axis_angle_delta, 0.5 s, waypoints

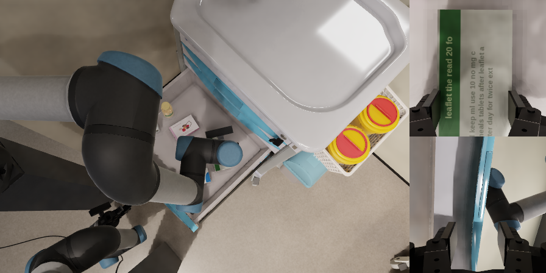R 118 21 -433, 75 -12 65, -64 11 76, 36. L 539 -70 -351, 11 23 -97, 87 -49 -1, 53. Camera 350 -197 755, 16 17 -97, 73 -68 0

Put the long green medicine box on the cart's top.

right position: 0.0 0.0 0.0; gripper: 3.6
left position: 0.1 0.8 17.9; rotation: -0.05 -0.02 -1.00 7.6; gripper: 1.2
